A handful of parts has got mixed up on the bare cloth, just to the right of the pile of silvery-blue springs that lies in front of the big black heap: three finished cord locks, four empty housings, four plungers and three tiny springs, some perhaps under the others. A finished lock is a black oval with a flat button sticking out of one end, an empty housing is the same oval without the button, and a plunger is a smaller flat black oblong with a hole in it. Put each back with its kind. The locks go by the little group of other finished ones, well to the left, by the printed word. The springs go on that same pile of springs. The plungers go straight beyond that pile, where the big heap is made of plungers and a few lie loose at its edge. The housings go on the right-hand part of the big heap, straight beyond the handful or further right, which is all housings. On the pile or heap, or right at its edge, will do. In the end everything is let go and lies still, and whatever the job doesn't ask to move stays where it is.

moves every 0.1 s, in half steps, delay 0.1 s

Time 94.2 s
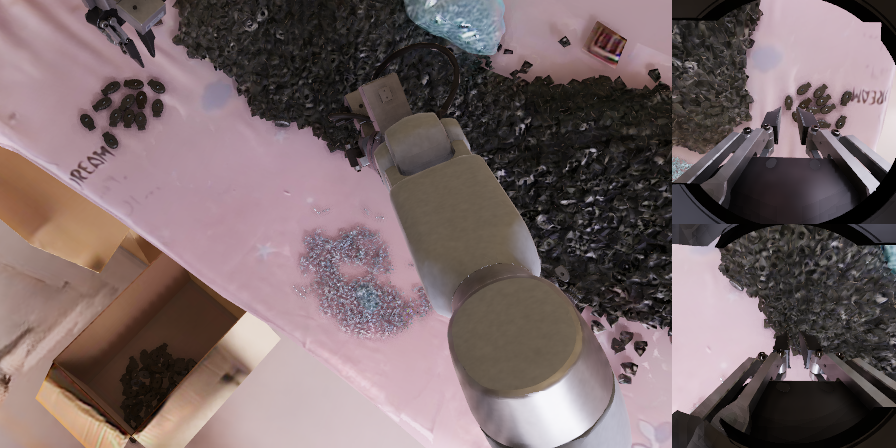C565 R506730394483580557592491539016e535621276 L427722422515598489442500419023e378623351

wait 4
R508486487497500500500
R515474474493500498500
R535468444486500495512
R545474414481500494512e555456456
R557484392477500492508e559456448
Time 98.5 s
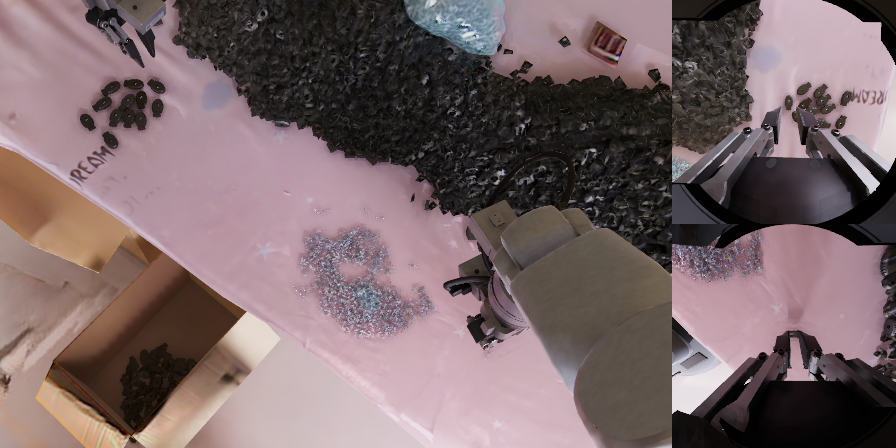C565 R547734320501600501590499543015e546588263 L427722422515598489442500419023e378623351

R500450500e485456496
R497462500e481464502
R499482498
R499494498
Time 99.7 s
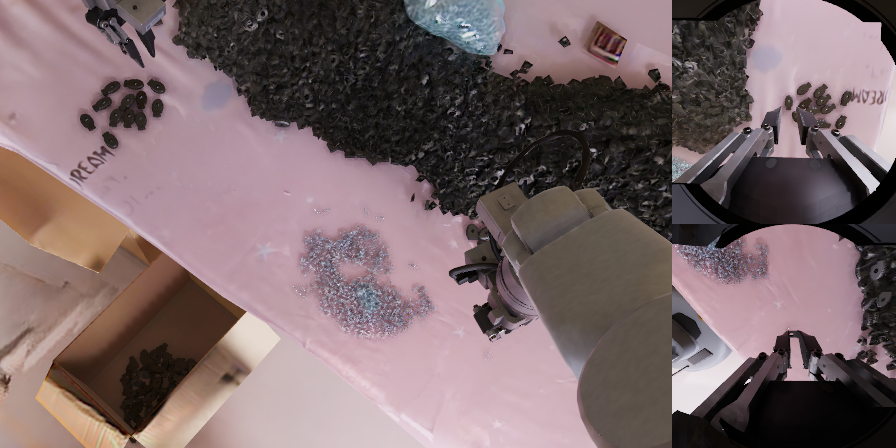C565 R546725321501600502590499543015e544581262 L427722422515598489442500419023e378623351

R462498589516510505490
R452500609520510507490
R447504622523512508490
R445504626526512508490
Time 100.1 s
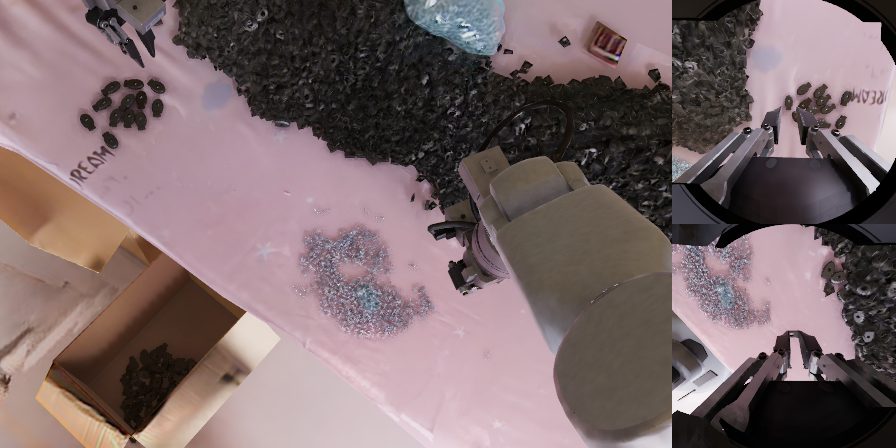C565 R538725338497599514593498536015e542585265 L427722422515598489442500419023e378623351

R445508626524512509490
R446508625524512509490
R448510627524512509490e494578525
R446512625523512510490e491588522
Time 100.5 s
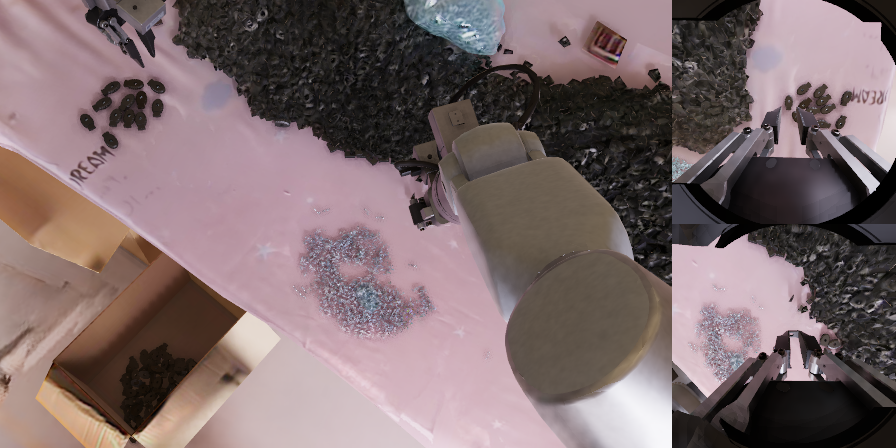C565 R527726364493595532596498527015e539596272 L427722422515598489442500419023e378623351

R448516621522514513490
R452516616521512512490
R470520583516510508490
R484520555511506504490e482562509
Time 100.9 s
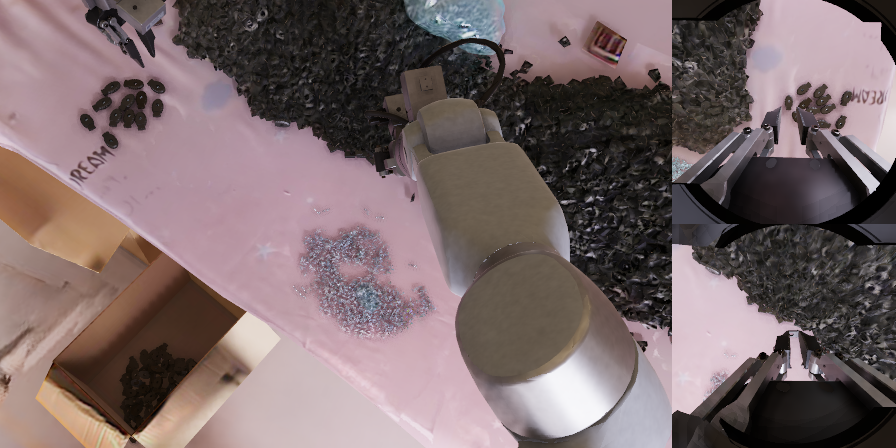C565 R516729387488588546598503520015e535612277 L427722422515598489442500419023e378623351

R499514526506504501514e497540500
R503504510501504502510
R505498504500502500507
R504498502
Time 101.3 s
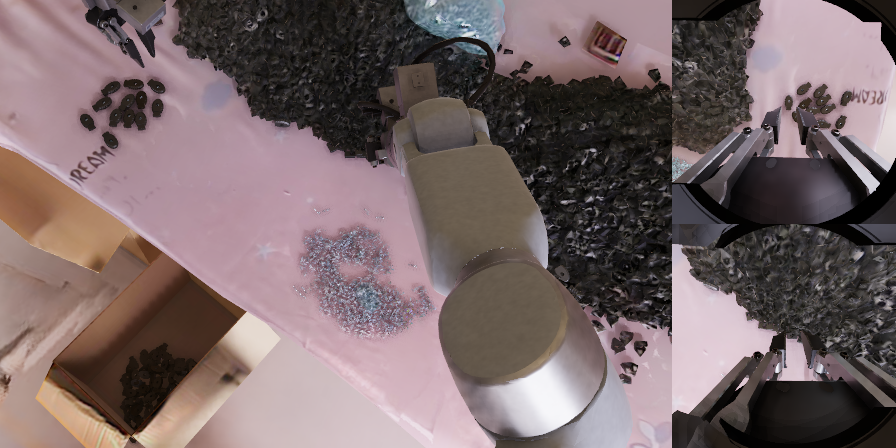C565 R515731392488586549598503518023e533618278 L427722422515598489442500419023e378623351

hold
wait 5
R510488483497502500500
R516474465493504500500
R534468425486506501494
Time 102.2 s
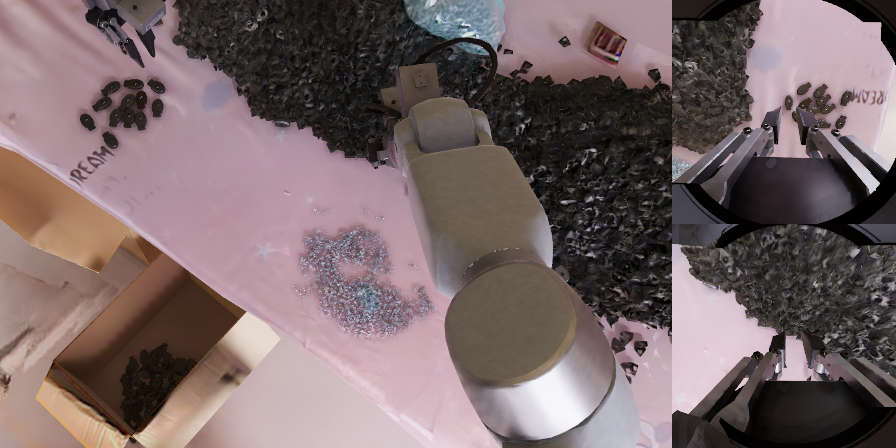C565 R516730389489587548599503516023e535616276 L427722422515598489442500419023e378623351

R542472393480508500494
R548484371474510499500
R545492366473510498500e556456441
R546498365473510498500e548458444
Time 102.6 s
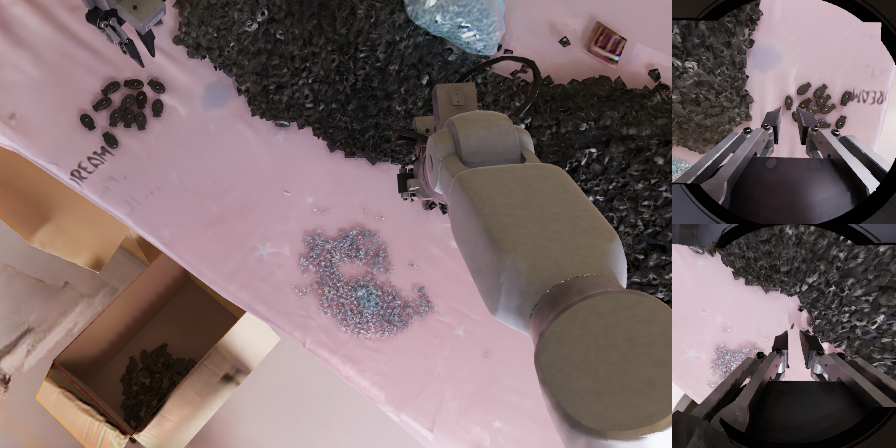C565 R526725368493594534600504508018e545605267 L427722422515598489442500419023e378623351

R545498366474512499500
R550500367475512496500
R552506366475512496500
R550510370475510496500e495434486
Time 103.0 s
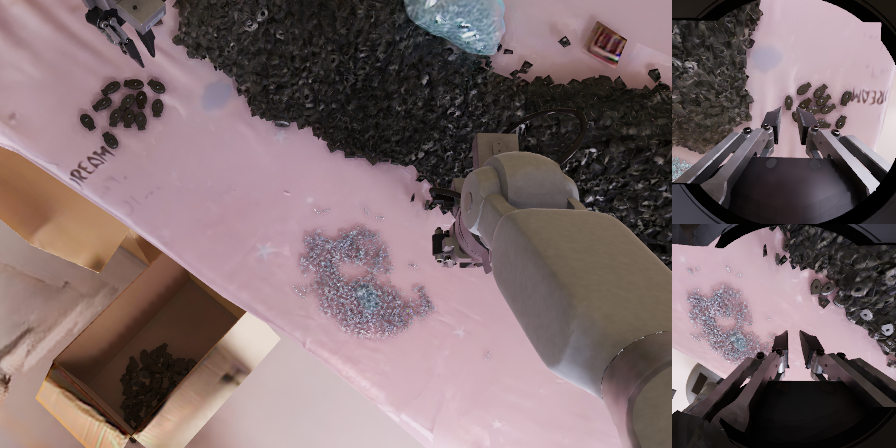C565 R537726341497599517600503498018e553597257 L427722422515598489442500419023e378623351

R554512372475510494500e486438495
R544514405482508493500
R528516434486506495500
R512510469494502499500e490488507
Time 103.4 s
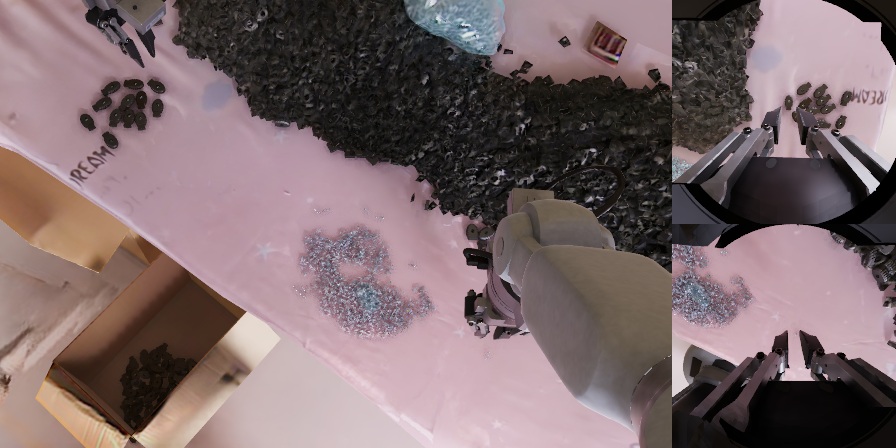C565 R546729320501600502600499490018e552587255 L427722422515598489442500419023e378623351

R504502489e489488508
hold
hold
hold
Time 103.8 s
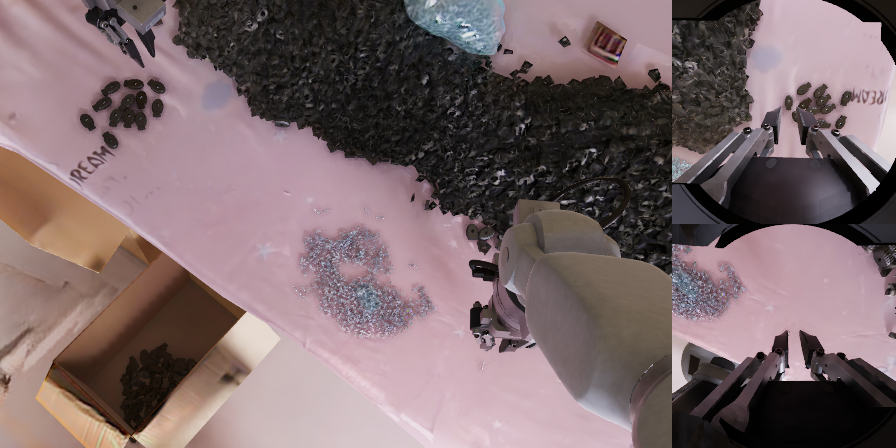C565 R547729317501600501599499490018e551586256 L427722422515598489442500419023e378623351

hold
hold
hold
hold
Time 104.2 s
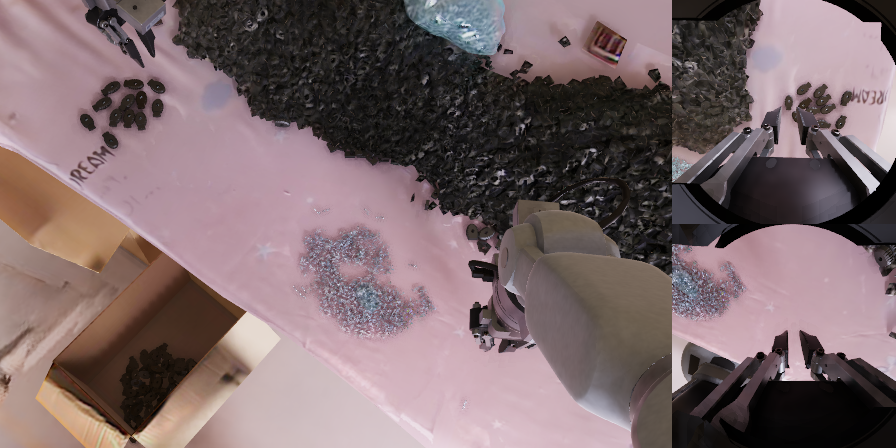C565 R547729317501600501599499490018e551586256 L427722422515598489442500419023e378623351

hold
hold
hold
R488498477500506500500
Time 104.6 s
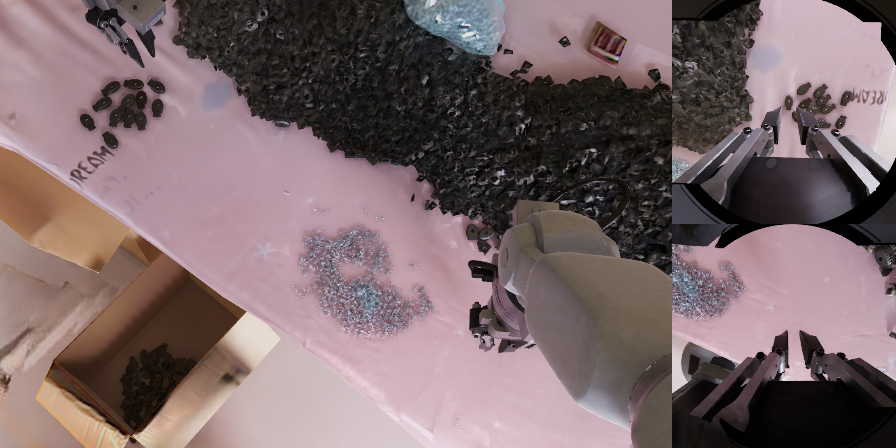C565 R547729317501600501600499490018e551585255 L427722422515598489442500419023e378623351

R474496452500512500500
R459496418498518501500e499460476
R447496400498522501500e502456469
R458502411497516500500
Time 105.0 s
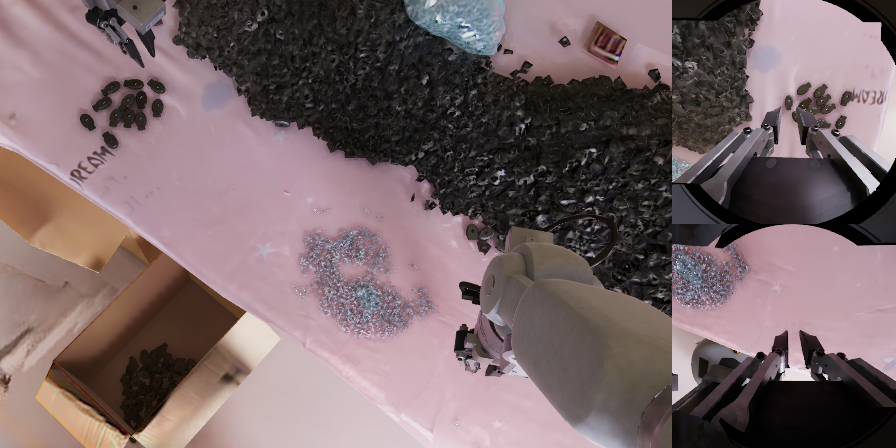C565 R541728308501600502598499479018e552581252 L427722422515598489442500419023e378623351

R465510434496510501500
R483506468
R494502489
hold
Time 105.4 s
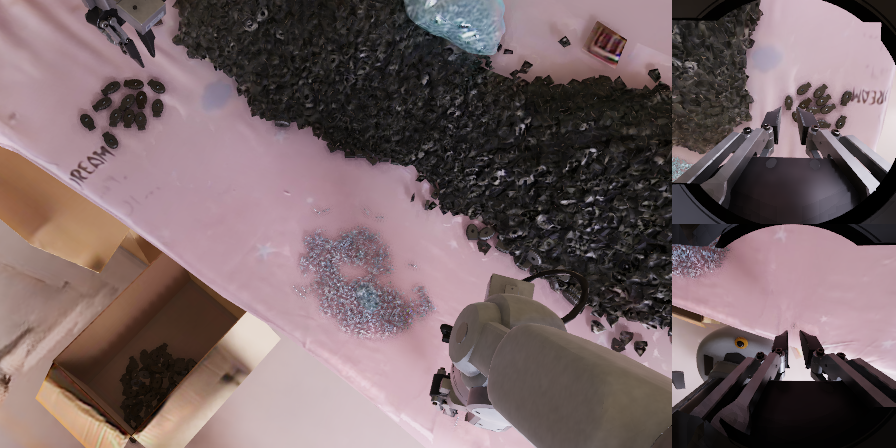C565 R536729297501600500596499473018e552578249 L427722422515598489442500419023e378623351

hold
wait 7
R500514497
R501526494
R501532494
